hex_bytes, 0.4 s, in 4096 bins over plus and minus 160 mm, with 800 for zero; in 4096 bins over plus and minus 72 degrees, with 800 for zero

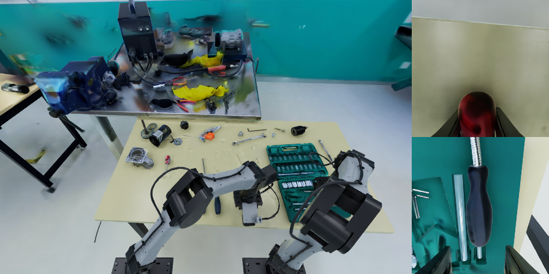R 414 717 321, -1 100 1, 5 1 -100, 44. L 142 793 328, 0 100 -5, -100 0 -5, 26. Camera 809, -2 74 68, 100 3 0

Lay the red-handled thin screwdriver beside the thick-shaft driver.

8077FD8377F781C80178D7FC7FB80A800800800FFF
